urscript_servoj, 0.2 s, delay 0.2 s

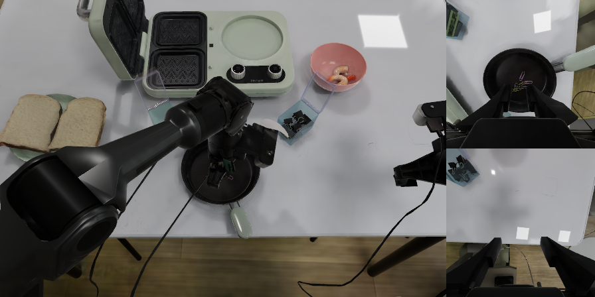R joints -12 73 -51 0 58 -16, 251 -337 141, 22 -6 -97, 8 -99 8, 70. L joints -45 120 -94 1 65 62, 318 7 58, 6 1 -100, -96 26 -5, 26. Camera 17 10 680, 47 0 -88, -1 -100 0
servoj([-0.2175, 1.2706, -0.8856, 0.0033, 1.0157, -0.2863]) # right
rq_move(42) # right
servoj([-0.7845, 2.0924, -1.6342, 0.0202, 1.1297, 1.0893]) # left
rq_move(176) # left

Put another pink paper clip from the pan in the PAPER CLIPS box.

servoj([-0.7895, 2.0934, -1.6466, -0.0201, 1.1530, 1.0994]) # left
rq_move(172) # left
